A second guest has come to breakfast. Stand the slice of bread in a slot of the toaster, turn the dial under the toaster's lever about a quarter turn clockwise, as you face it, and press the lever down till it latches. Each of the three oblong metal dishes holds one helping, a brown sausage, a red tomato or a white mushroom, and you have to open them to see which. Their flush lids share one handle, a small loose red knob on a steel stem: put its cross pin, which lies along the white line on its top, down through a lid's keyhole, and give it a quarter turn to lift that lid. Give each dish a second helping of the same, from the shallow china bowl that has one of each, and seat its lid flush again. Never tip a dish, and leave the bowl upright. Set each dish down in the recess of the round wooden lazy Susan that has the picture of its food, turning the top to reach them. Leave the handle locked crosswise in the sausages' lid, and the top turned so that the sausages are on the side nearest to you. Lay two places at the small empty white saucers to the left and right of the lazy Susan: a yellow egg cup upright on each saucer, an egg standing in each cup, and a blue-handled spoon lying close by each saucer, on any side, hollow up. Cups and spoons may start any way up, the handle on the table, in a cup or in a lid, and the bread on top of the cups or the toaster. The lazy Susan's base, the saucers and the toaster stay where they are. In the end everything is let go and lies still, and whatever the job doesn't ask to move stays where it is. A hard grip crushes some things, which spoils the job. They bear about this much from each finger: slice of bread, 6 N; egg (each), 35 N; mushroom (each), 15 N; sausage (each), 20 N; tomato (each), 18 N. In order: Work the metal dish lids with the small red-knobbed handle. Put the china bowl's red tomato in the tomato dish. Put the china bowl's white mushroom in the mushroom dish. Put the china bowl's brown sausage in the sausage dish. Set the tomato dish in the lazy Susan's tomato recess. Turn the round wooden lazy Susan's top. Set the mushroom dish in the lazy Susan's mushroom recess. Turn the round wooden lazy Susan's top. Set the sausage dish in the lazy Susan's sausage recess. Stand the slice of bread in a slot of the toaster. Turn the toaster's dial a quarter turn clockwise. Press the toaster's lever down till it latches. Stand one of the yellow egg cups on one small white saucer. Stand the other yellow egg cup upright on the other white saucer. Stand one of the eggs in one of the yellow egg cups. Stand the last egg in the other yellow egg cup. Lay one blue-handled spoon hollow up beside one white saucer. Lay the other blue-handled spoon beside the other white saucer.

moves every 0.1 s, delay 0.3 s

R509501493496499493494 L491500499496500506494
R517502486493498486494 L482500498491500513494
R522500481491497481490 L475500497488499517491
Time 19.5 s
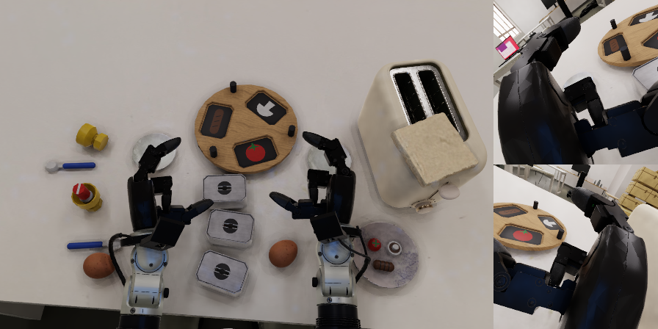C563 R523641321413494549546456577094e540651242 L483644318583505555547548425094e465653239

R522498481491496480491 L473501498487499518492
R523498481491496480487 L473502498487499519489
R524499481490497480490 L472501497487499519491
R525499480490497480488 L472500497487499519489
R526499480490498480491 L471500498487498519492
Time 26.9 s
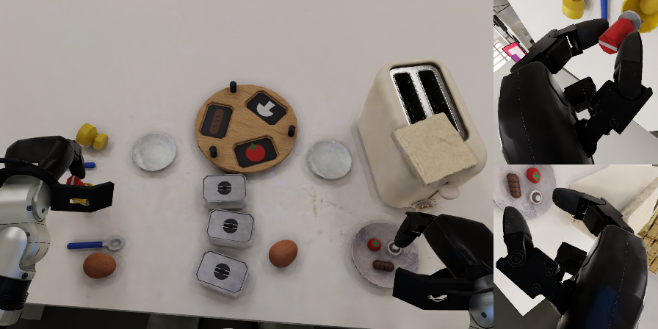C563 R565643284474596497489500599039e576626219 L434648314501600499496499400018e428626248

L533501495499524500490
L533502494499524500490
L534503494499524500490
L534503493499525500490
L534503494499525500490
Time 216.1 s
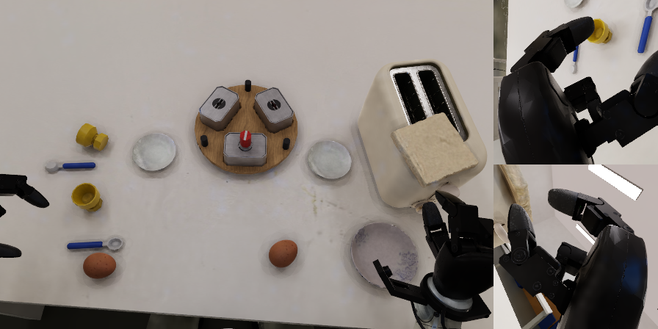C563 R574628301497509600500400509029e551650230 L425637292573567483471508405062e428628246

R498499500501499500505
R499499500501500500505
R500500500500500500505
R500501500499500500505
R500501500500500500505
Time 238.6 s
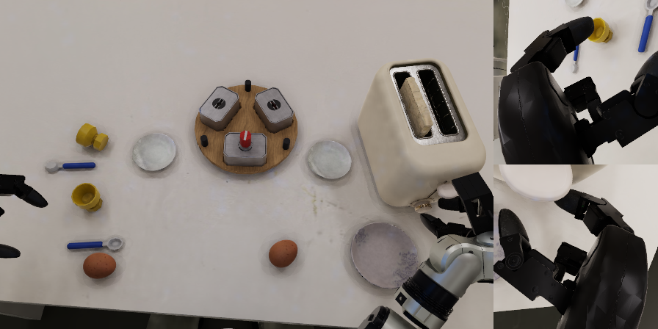C563 R586656307443570543577527557045e555644256 L425637292573567484471509405063e428628245

R495500499500500500505
R495500499500500500505
R497500500500500499505
R498500500500500499505
R499500500500500500505
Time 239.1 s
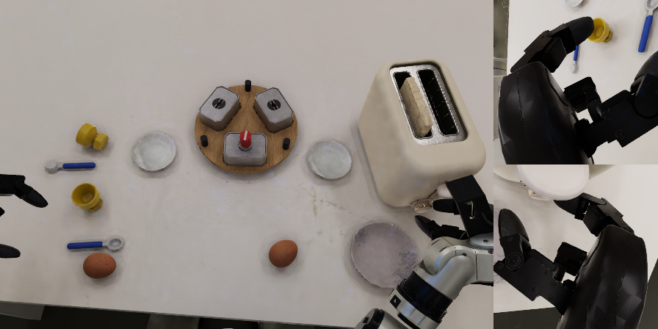C563 R584657306443570543577528557045e554645255 L425637292573567484471509405063e428628245

R499500500500500500505
R499500500500500500505
R499500500500500500505
R499502500500500500505
R500504500499500500505
R500505500500500500505
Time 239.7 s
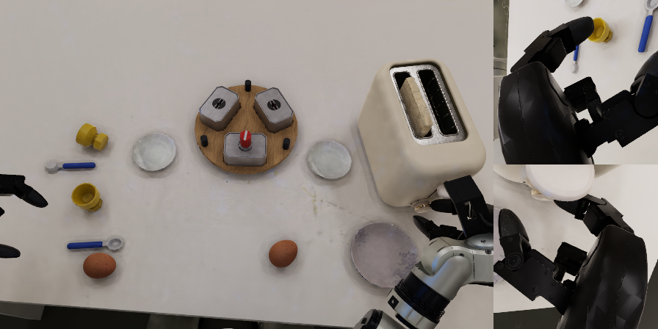C563 R583657306443570543577527557045e554646255 L425637292573567484471509405063e428628245

R500506500500499500505
R499506500500499501505
R499507500499499501505
R498508500499500502505
R497509500499499502505
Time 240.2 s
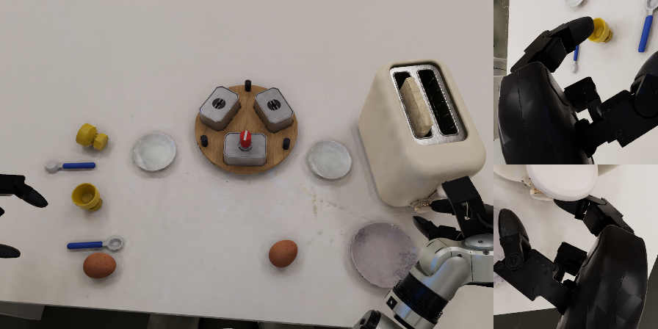C563 R584658306445571543578526557045e553646255 L425637292573567484471509405063e428628245

R497507499500499502505
R497504499500499502505
R497503500500499502505
R497502500500499502505
R497502500500499502505
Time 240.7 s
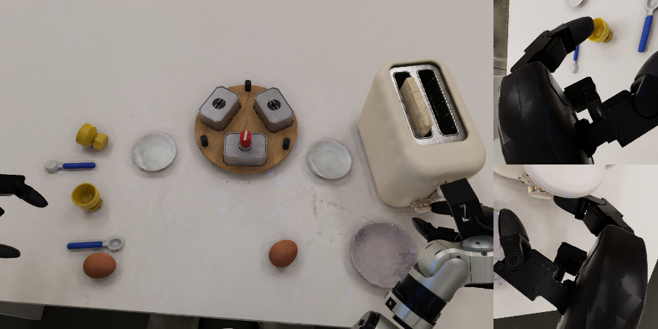C563 R584660306445571544578526556046e553646255 L425637292573567484471509405063e428628245

R497502500500499502505
R497501500499499501505
R498501500499499501505
R498501500499499501505
R498501500500499501505
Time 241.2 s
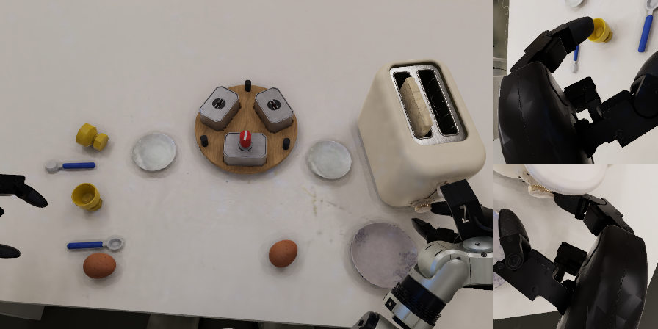C563 R584660306445571544578526556046e552646255 L425637292573567484471509405063e428628245

R498501500
hold
hold
hold
hold
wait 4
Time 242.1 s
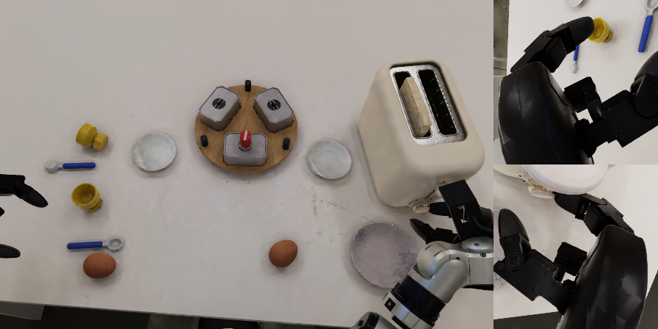C563 R583661306443570543578527557046e552646254 L425637292573567484471509405063e428628245

R501500501
R500501501
R500502500
R500503500
hold
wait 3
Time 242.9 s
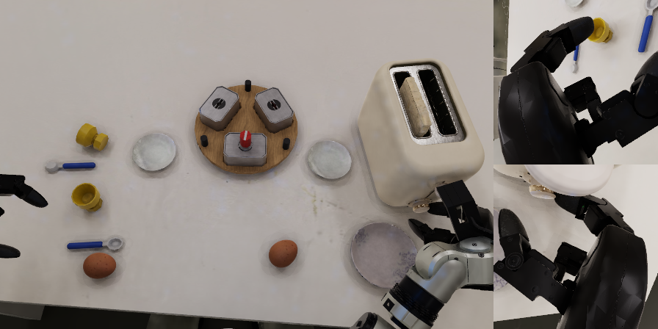C563 R583662306443570543577527557047e552647254 L425637292573567484471509405063e428628245

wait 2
R501501500
R500502499
R499503499
R498503499
R498502500
R498501500
hold
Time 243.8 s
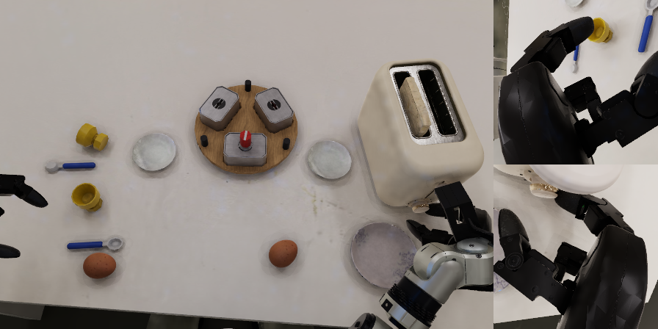C563 R582663306443570543577528557047e551647254 L425637292573567484471509405063e428628245

hold
R500497501
R500497501
R501497501
R501498501
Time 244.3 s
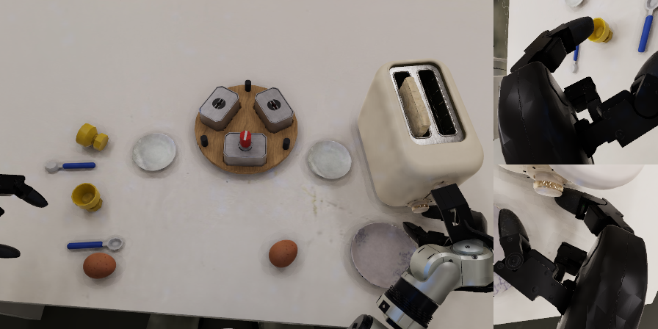C563 R581664306443570543577529557047e550647254 L425637292573567484471509405063e428628245

R500498501
hold
hold
hold
hold
hold
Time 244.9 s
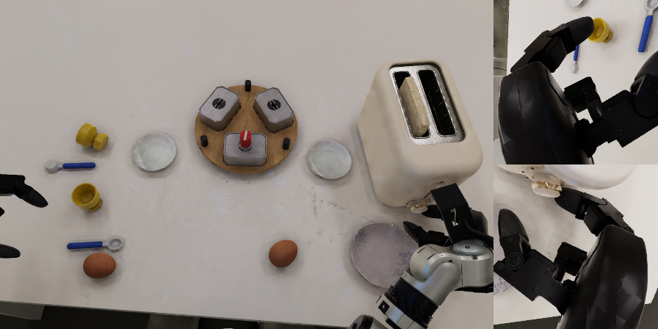C563 R581664306443570543577528557047e551647254 L425637292573567484471509405063e428628245

R502501501
R504502501
R508501500
R512502498
R512497492
R509493487
R507484486500503498500
R507478487501505496500
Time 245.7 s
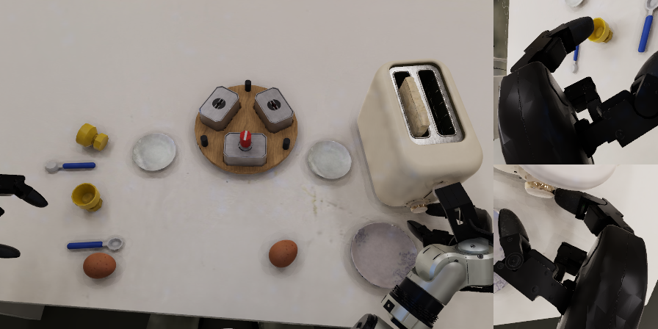C563 R584663306443570542576527559047e552647253 L425637292573567484471509405063e428628245

R507467490503508492500
R504460494504510490500
R503455498506512488500
R502453501507512487500
R502461503506511488489
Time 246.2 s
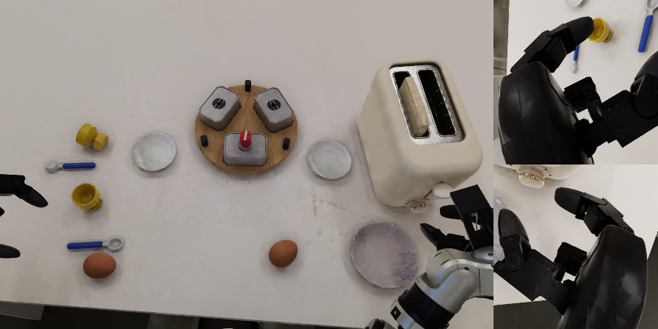C563 R585653302448572546579521557047e554646253 L425637292573567484471509405063e428628245

R502470504504510490489
R501485507502508493473
R501494508502507495475
R502500506501505497483
R502503506500504498475e501499501
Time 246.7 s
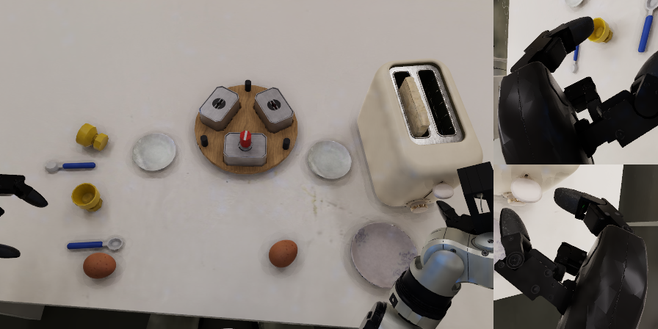C563 R584634305468574559588500547037e556643258 L425637292573567484471509405063e428628245

R502503506500504498480e502498501
R501503507500504499490
R500504507500504499500
R500503507500503499500
R502503504499503499500
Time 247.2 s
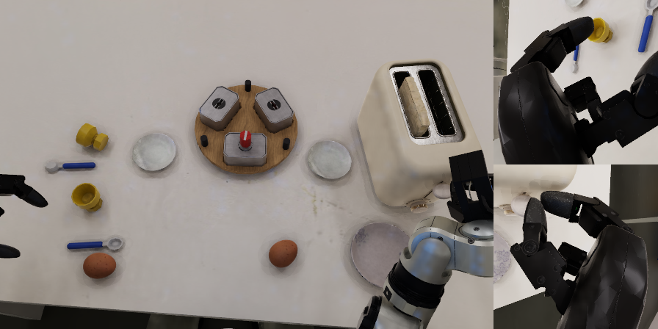C563 R584633308474574562590495544000e555642260 L425637292573567484471509405063e428628245

R503503501
R503504500
R503503499
R503503499
R503503499
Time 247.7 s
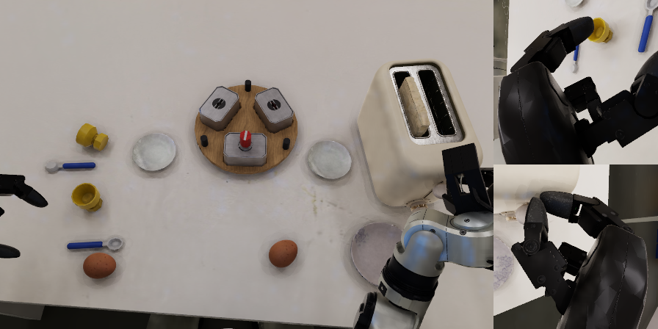C563 R583633310476574562590493543000e554642262 L425637292573567484471509405063e428628245

R503502499
R502501499
hold
hold
hold
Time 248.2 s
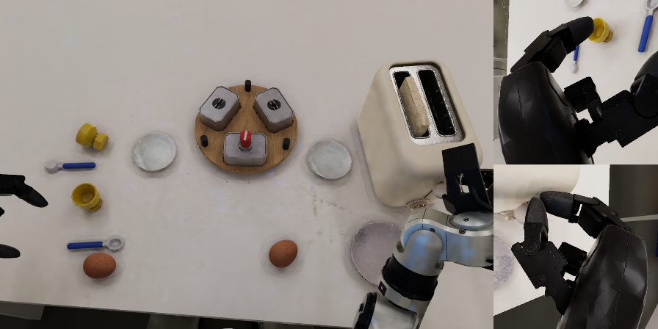C563 R583634310476575562591494542000e554642262 L425637292573567484471509405063e428628245

R501508499
R501516499
R499521499
R499519500
R499519500
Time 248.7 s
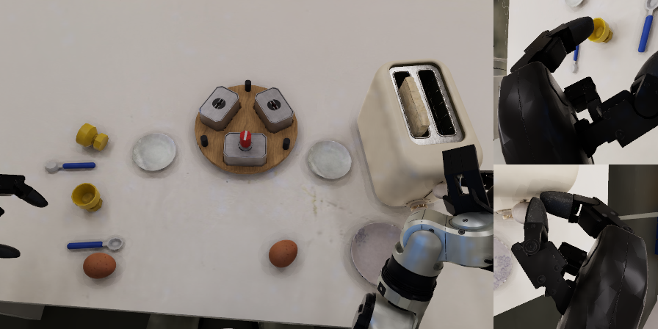C563 R584636310478575562591494540000e554642261 L425637292573567484471509405063e428628245

R499522500
R499521500
R499519500
R499513500
R498514500
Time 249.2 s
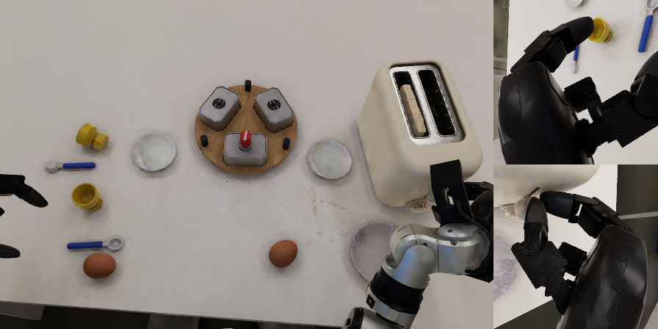C563 R584645309478575562591494540000e550646257 L425637292573567484471509405063e428628245

R497517499
R497518499498498502500
R496515499498498503500
R496515499498499503500
R497512499
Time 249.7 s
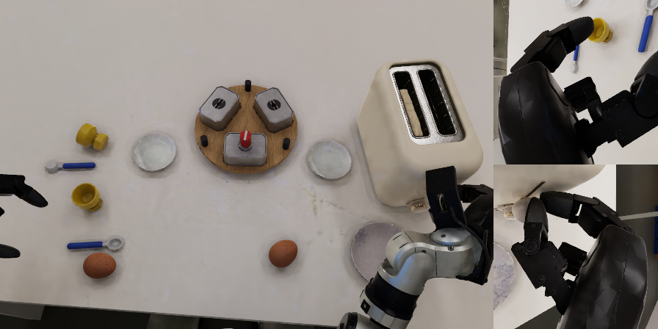C563 R585648310480574564591490539000e547648255 L425637292573567484471509405063e428628245

R499509500
R499508500
R498506500
R498505499
R497505499
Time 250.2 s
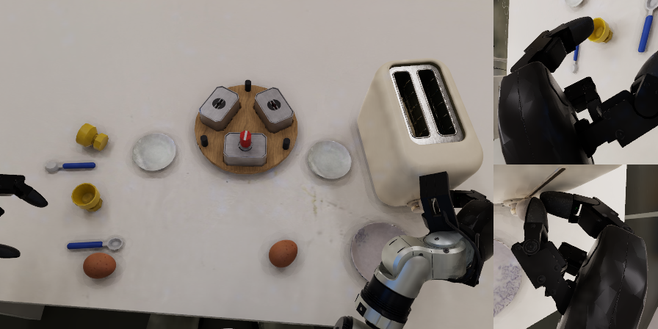C563 R584653310478575563591493540000e546648254 L425637292573567484471509405063e428628246

R497505499
R498505499
R498505499
R497505499
R497505499
R498505499
R498505499
R497505499
R497505499
R498505499
R498498498 L501509512499496501500
R498492497 L502518524498492503500
R498489496 L503521526497491503500
R500483495 L503524527495490504496
R501478494 L503525529496489504500
